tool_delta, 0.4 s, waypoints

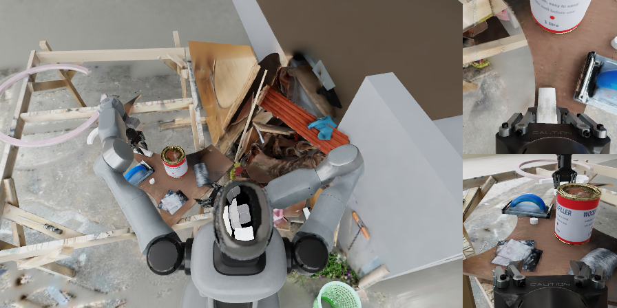R -112 1109 514, -75 52 41, 48 0 88, 76. L -405 1175 763, 26 96 -10, -38 0 -93, 30. Camera 1190, 2 84 54, 100 -2 0

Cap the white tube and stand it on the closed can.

R500500500500500500499 L521510456513476501485
